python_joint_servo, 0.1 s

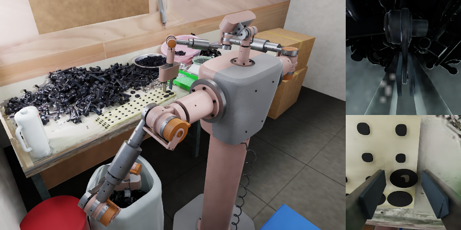R joints -5 90 13 -58 76 93 49, 547 -73 34, 9 4 -99, 12 -99 -3, 46. L joints -90 -48 151 -102 -15 56 153, 329 387 -380, 16 -9 -98, 57 82 1, 6. Camera -487 752 740, 63 -53 -56, -64 -77 0
right.servo_j([-0.088, 1.574, 0.225, -1.005, 1.318, 1.629, 0.860])
right.gripper.move(0.046)
left.servo_j([-1.573, -0.831, 2.633, -1.783, -0.266, 0.975, 2.677])
left.gripper.move(0.006)

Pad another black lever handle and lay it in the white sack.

left.servo_j([-1.572, -0.832, 2.632, -1.782, -0.265, 0.975, 2.678])
left.gripper.move(0.021)
